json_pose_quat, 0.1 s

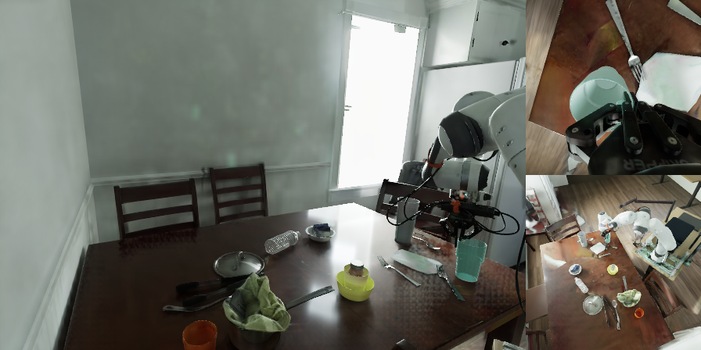R 212 -642 121, -4 0 -100, 100 3 -4, 6. Camera 184 570 580, 60 -77 -22, -79 -62 3
{"arm": {"position": [0.212, -0.642, 0.121], "rotation": [0.017, -0.698, -0.716, 0.013], "gripper": 0.006}}

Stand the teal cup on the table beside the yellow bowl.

{"arm": {"position": [0.212, -0.640, 0.123], "rotation": [0.019, -0.697, -0.717, 0.011], "gripper": 0.000}}
